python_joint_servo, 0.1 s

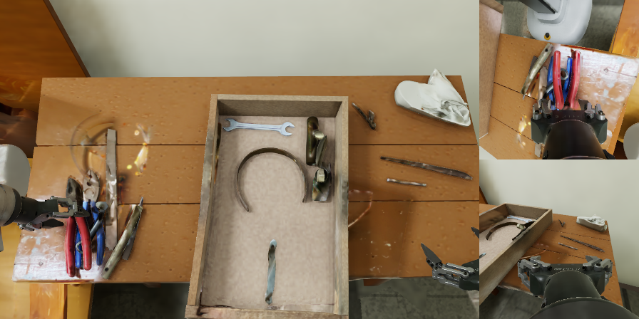R joints -120 72 70 135 20 -32 -37, 307 -336 119, 79 23 -57, 28 -96 0, 102. L joints 109 35 -13 -99 38 -26 -12, 368 406 27, 13 -33 -93, -21 91 -35, 66. Camera 111 55 943, 40 0 -92, -1 -100 0
right.servo_j([-2.090, 1.249, 1.224, 2.349, 0.351, -0.556, -0.650])
right.gripper.move(0.102)
left.servo_j([1.901, 0.611, -0.225, -1.732, 0.672, -0.451, -0.214])
left.gripper.move(0.066)

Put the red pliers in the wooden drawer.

left.servo_j([1.935, 0.602, -0.250, -1.718, 0.674, -0.443, -0.212])
left.gripper.move(0.057)
